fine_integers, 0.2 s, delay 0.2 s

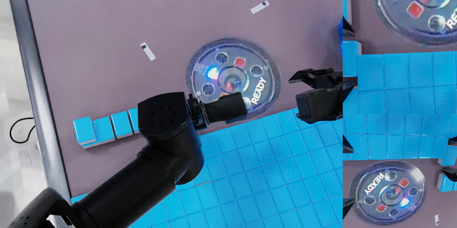R 407 -275 100, 37 34 -86, 92 0 39, 65. L 392 -37 23, 0 -19 -98, -100 1 0, 66. Camera 158 64 925, 32 -8 -94, -25 -97 0
40725,-27496,9992,20425,21917,8095,6531,39186,-3707,2349,21167,-21306,2009,6559

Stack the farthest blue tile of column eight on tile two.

40729,-27477,9984,20418,21928,8101,6579,39282,-3362,2234,21198,-21368,1959,3782
